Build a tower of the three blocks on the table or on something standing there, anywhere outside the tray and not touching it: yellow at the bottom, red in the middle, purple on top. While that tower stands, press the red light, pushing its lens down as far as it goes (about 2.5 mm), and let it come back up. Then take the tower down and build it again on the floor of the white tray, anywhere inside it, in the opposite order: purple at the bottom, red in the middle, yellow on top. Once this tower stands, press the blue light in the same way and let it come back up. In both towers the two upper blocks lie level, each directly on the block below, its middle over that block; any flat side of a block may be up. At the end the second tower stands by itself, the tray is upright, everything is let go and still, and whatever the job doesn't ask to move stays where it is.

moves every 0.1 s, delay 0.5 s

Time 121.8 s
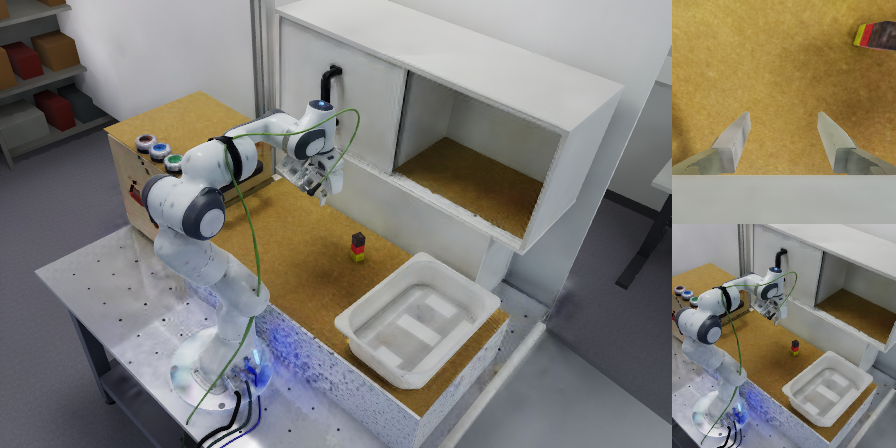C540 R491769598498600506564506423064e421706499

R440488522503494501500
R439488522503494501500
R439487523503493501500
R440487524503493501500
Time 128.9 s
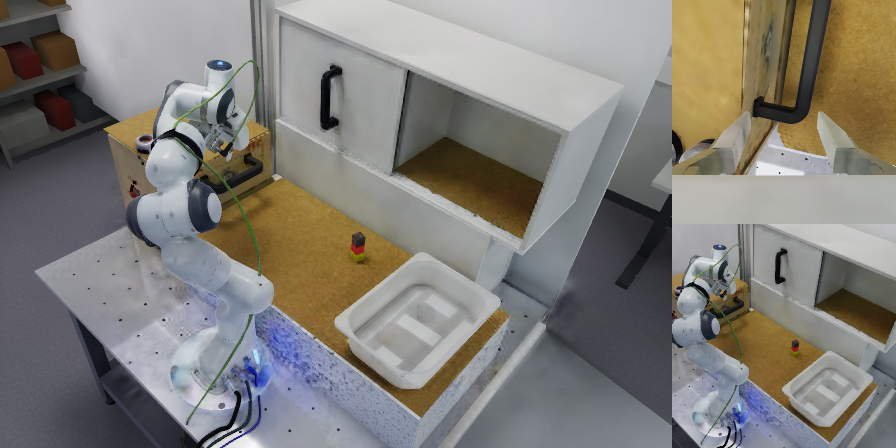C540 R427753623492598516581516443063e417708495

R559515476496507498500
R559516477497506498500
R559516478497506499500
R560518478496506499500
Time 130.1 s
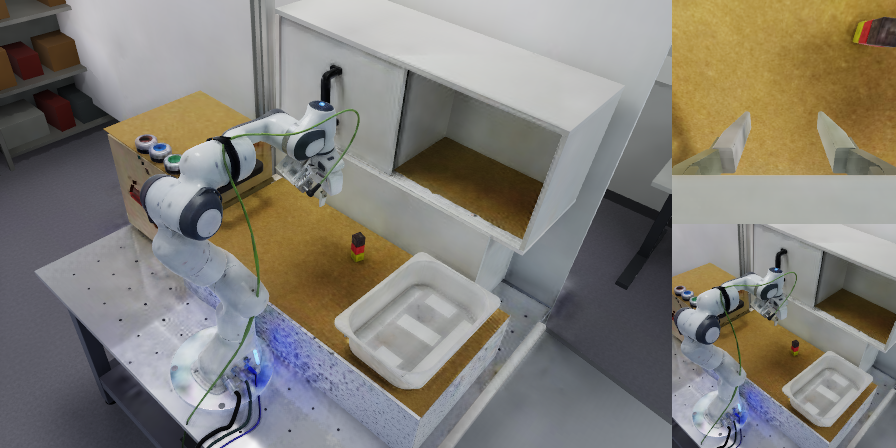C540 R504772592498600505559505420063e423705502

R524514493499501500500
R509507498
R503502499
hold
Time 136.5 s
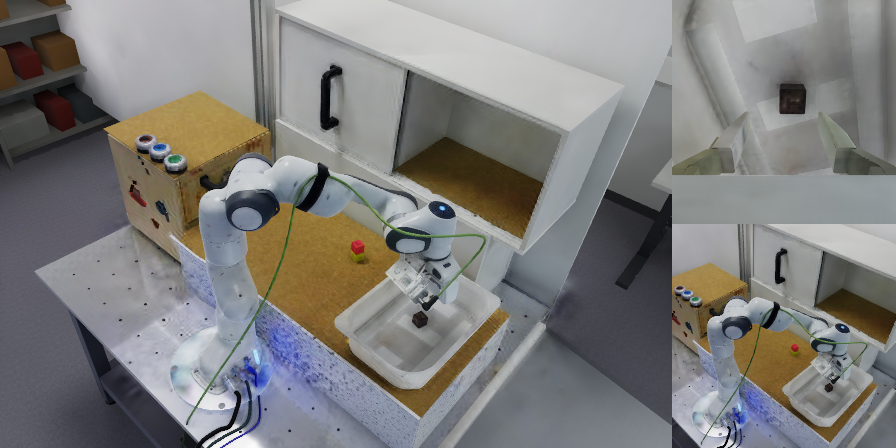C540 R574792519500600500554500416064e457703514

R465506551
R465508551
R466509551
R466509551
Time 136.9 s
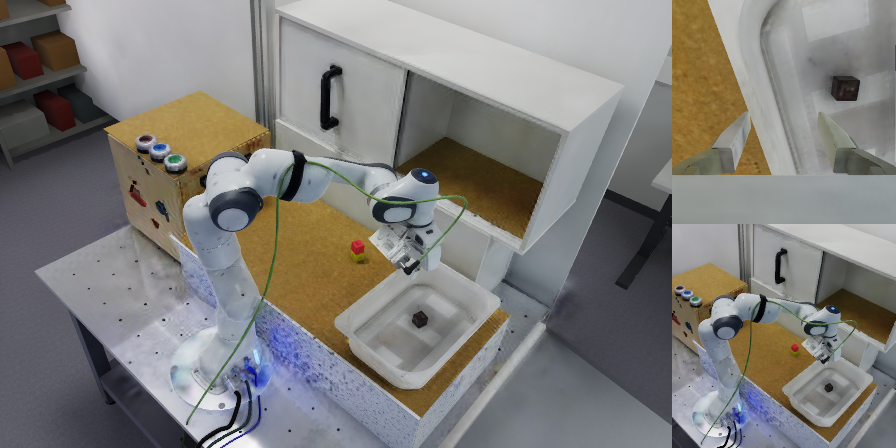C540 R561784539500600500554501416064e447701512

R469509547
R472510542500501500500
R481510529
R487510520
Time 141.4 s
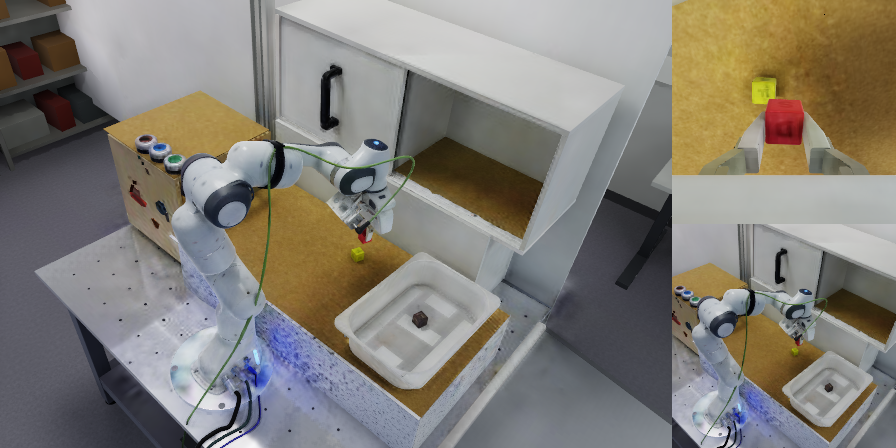C540 R539787572500600500551500414032e439701511

R535499450
R534501450500501500490
R534507451
R534511452
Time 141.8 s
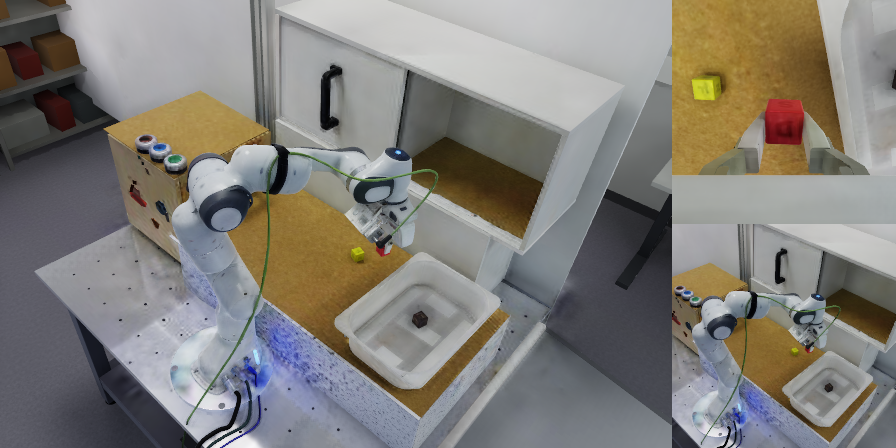C540 R553783550500600500551500414032e442701511

R529520462
R523526470
R512526485
R507523493
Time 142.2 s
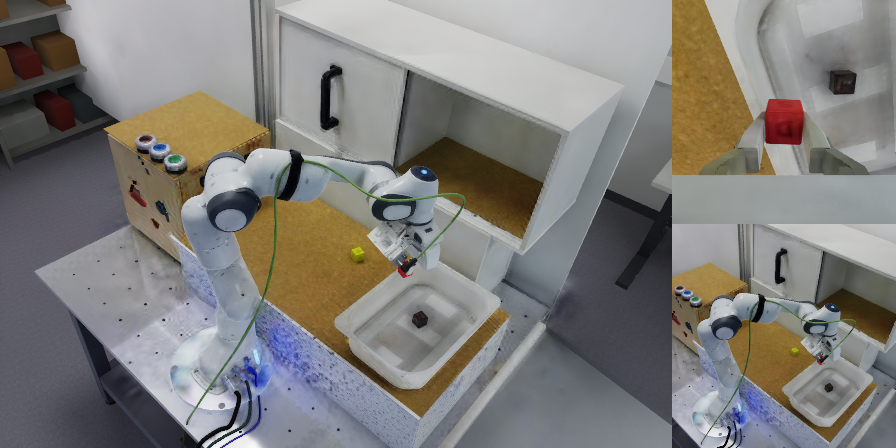C540 R567783528500600500550500413032e450702512

R502511500
R501503500
hold
hold
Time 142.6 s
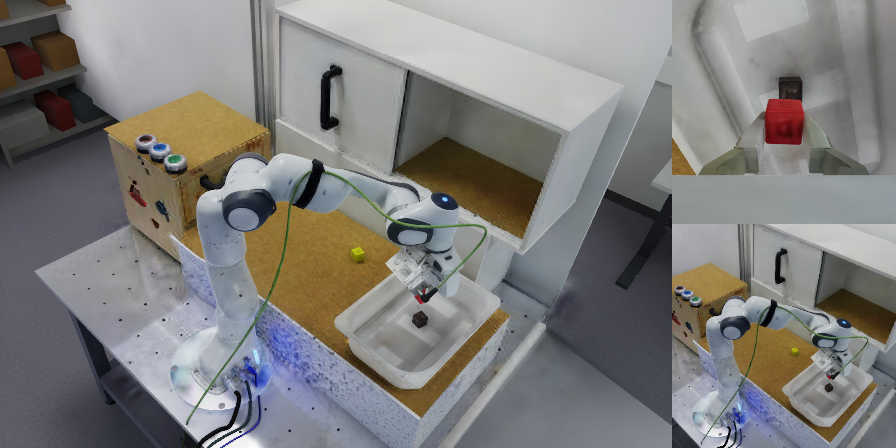C540 R576793514499600500550500413032e459703514

hold
hold
R500511500
R500521500
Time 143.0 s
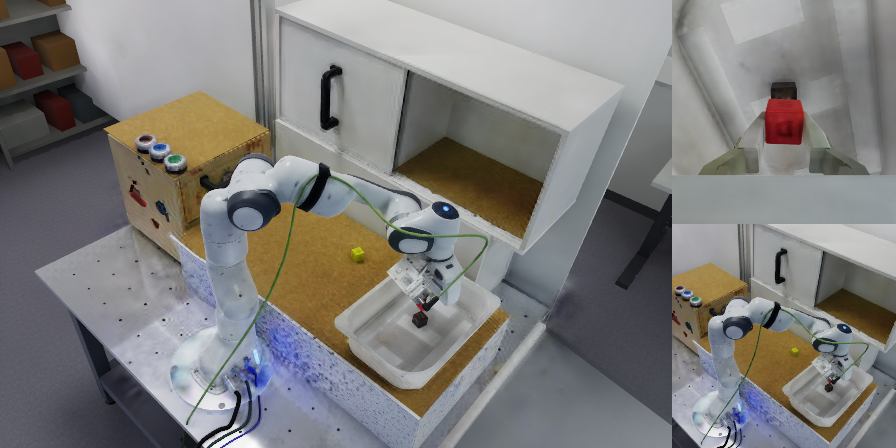C540 R577796514500600500550500414032e461703514

R502525500
R502520500
R501512500
R501509499
R502505499
R502502500
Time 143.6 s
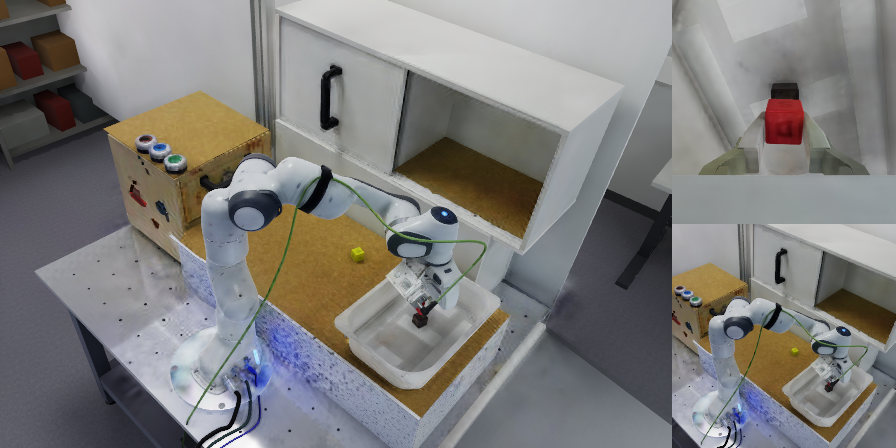C540 R577803514499600500550500414032e462704515

hold
hold
R501501500500500500532
R500501500500500500532
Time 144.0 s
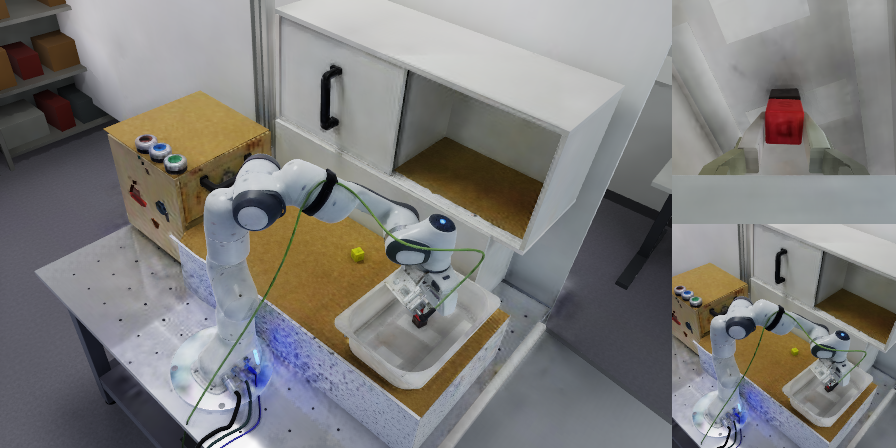C540 R577806514500600500550500414032e464704515

R500486500500500500525
R500471500500500500506
R494452506
R489447512
R481457526499502501500
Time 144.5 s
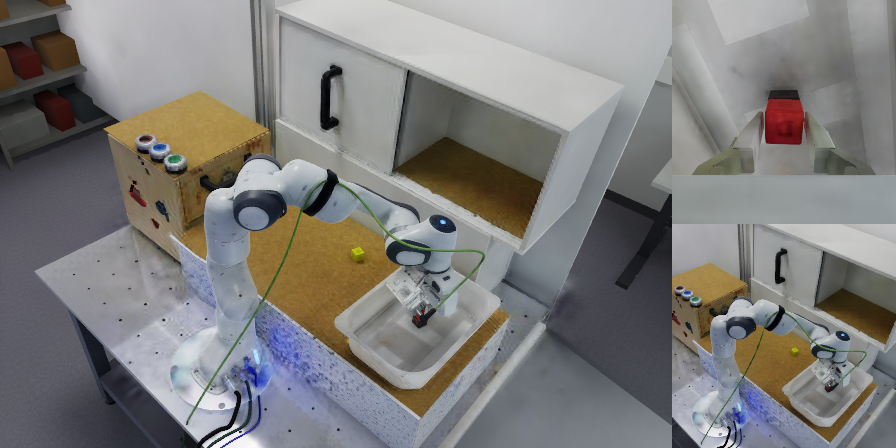C540 R577806514500600500550500414058e463704515

R476470534
R470489545499502500500
R466497549
R463509550499502500500
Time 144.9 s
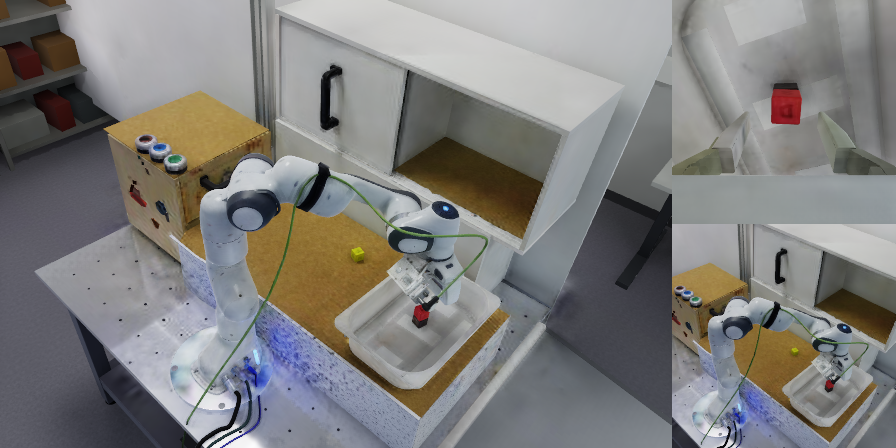C540 R576790517500600501550501414064e458703514

R465513550500503499500
R467518549500503499500
R466519549
R466520549500502500500
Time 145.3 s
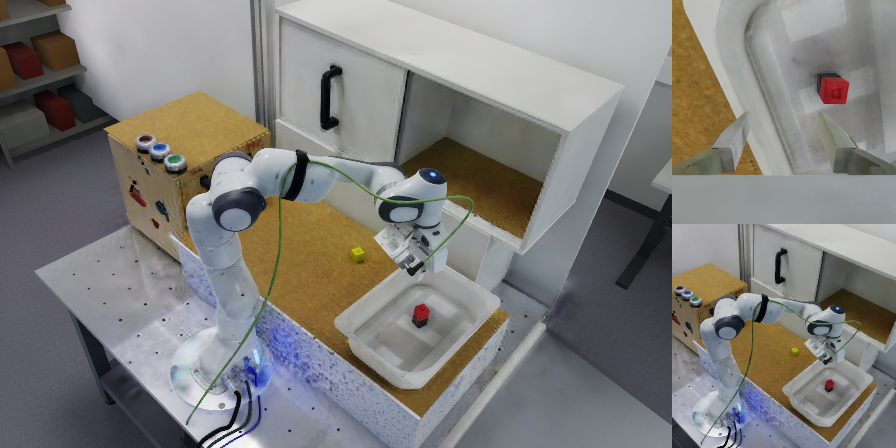C540 R564782535499600501548501412064e449702512

R467521550500503500500
R470520545
R473519541
R482517527
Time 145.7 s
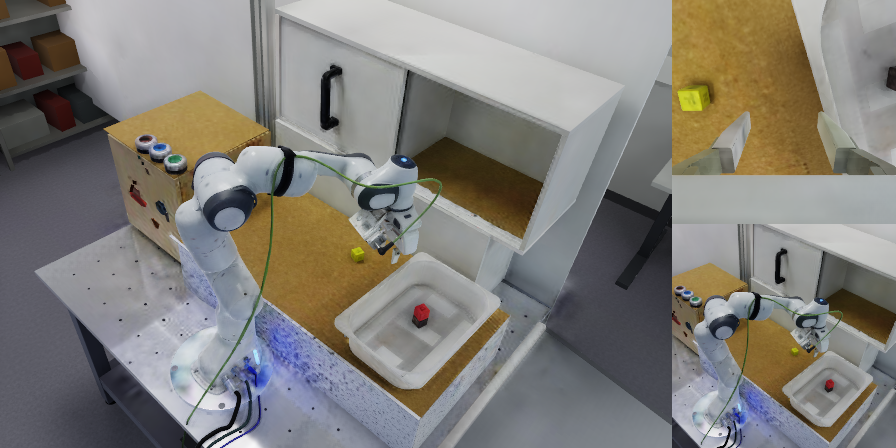C540 R549788557499600500546501411064e442701511

R489515518500501499500
R496507506
R498502502
hold
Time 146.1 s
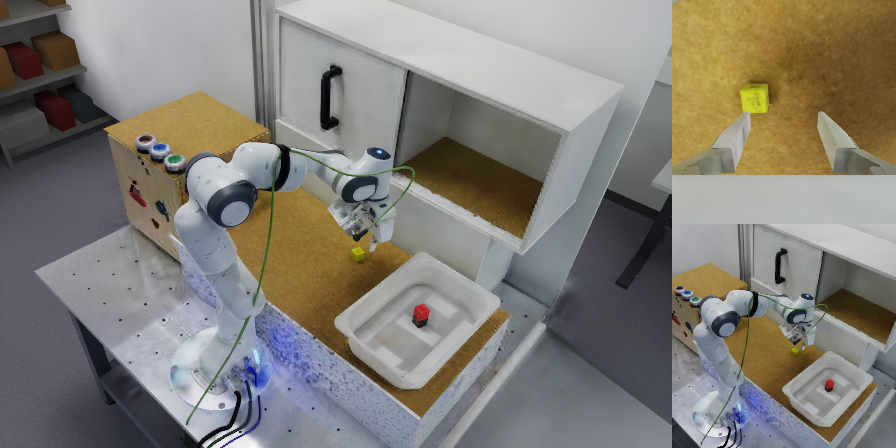C540 R536797577499600500544501410064e441701513

hold
R500510498500498500500
R500521498500495500500
R501531499500495500500
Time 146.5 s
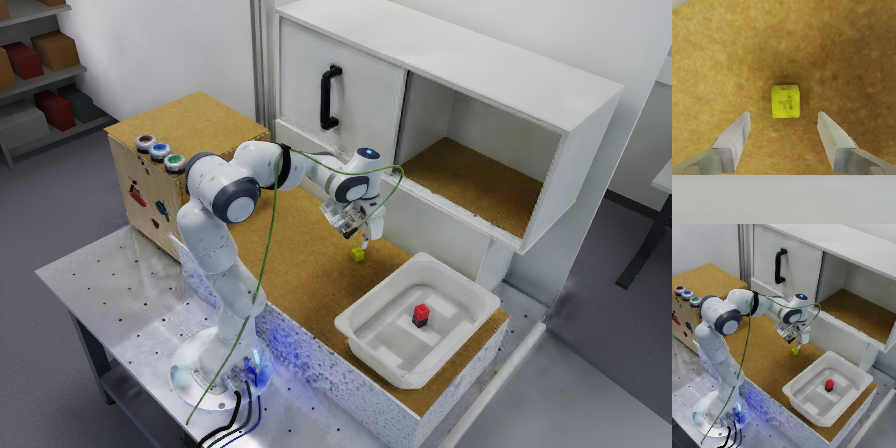C540 R534801582500600500543500410064e442701515

R501532501500497500500
R501522501
R500514501
R500505500
R500503500
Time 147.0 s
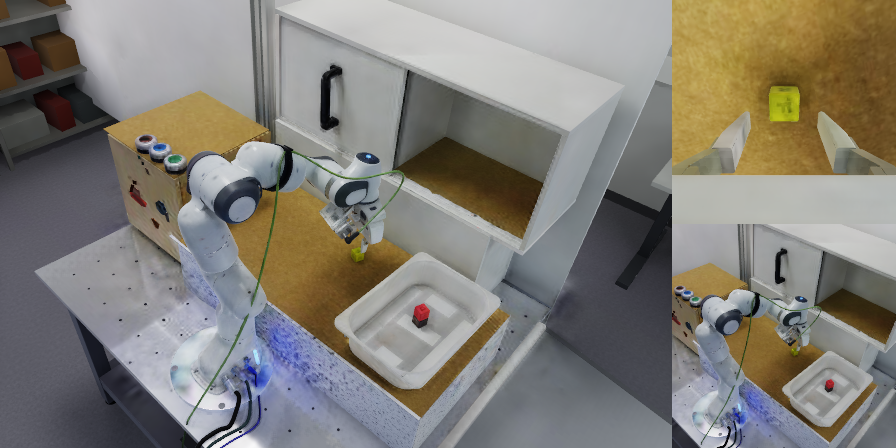C540 R533808581499600500547501412064e443701516

hold
hold
R500501501500499500460
R500501501500499500460
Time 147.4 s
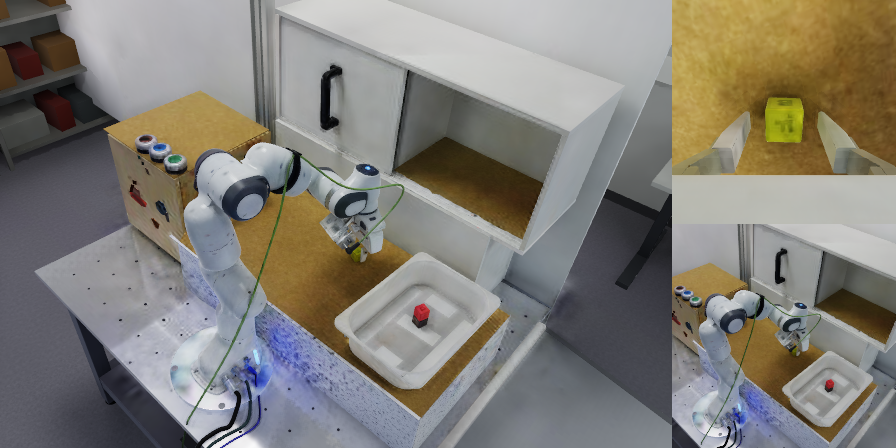C540 R533815581499600500548501412064e446701518

R501500500500500500460
R501500500500500500468
R500500500500500500469
R500500501500500500469
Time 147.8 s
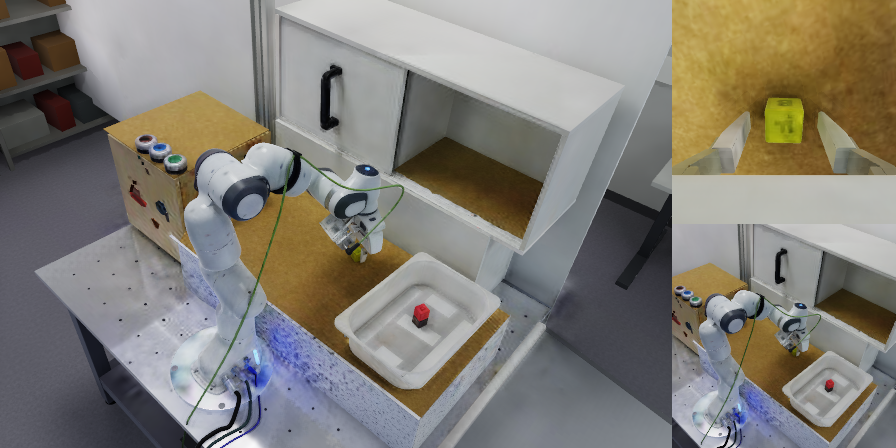C540 R533815581499600500549501413048e447701518

R500484500
R501469500
R503451493
R506447486
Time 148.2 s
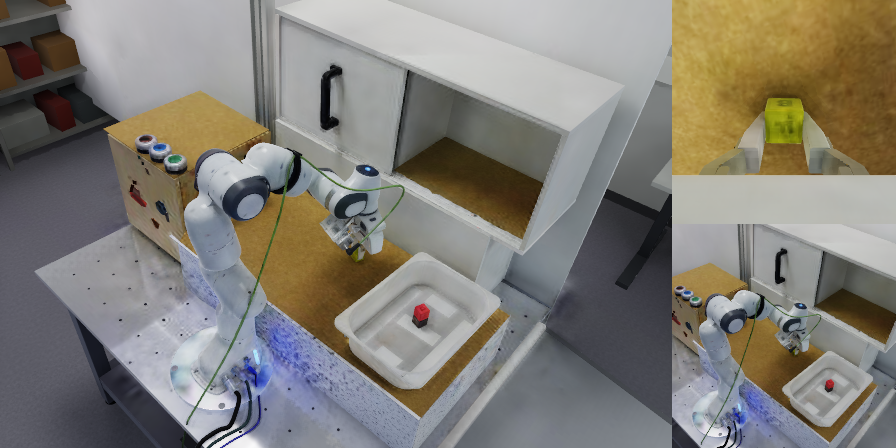C540 R534815581499600500549501413032e446701518

R509460483
R509475485
R505493493
R501498498
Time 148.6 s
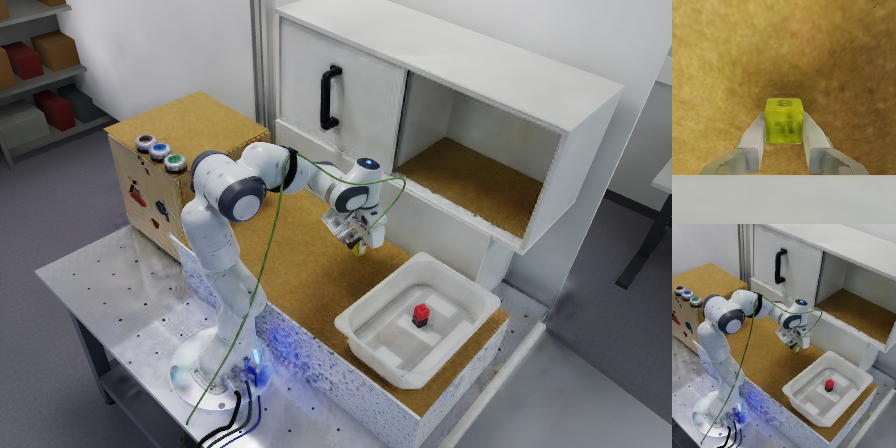C540 R534804581500600501549501413032e443701515

hold
hold
hold
hold
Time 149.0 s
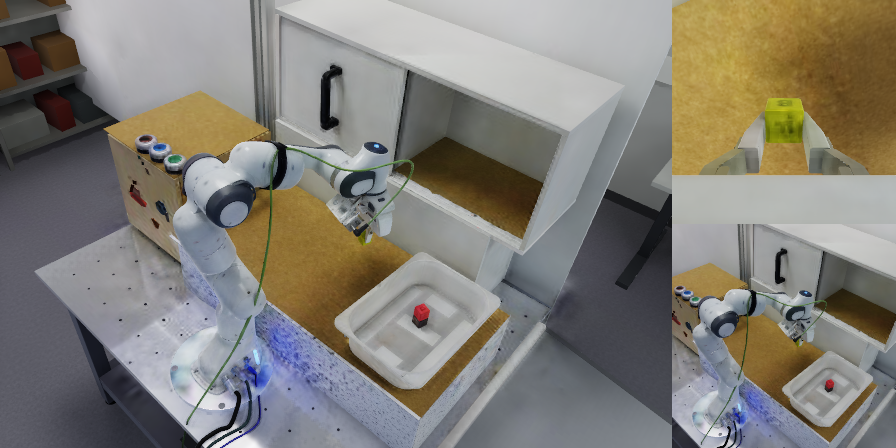C540 R538791575499600501549501413032e439701512

R505490492
R510480485
R522477465
R530483451
R536493443
R536496446
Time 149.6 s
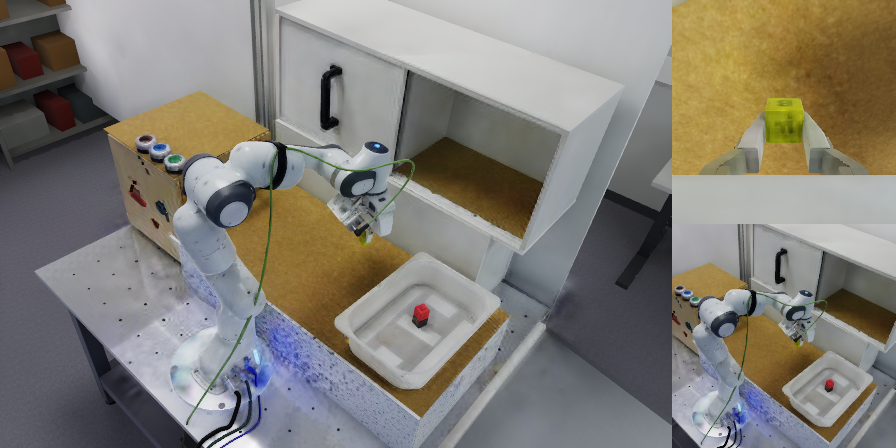C540 R538791575499600500549500413032e439701512

R536499448
R537500446
R537503445
R537505446500499500490
